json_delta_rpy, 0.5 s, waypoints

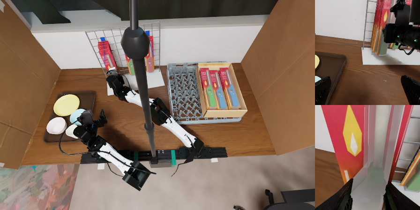R 519 261 183, 93 29 -21, 30 -95 3, 36. L 223 337 200, 99 6 -13, 7 -99 12, 91. Camera -186 -19 976, 49 -1 -87, -4 -100 -1

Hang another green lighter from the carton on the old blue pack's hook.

{"right": {"position": {"x": -3.0, "y": -1.6, "z": 28.3}, "rotation": {"roll": 2.1, "pitch": 2.3, "yaw": 1.8}, "grip": 0.00}, "left": {"position": {"x": 0.0, "y": -0.3, "z": -0.2}, "rotation": {"roll": 0.0, "pitch": 0.1, "yaw": -0.1}}}
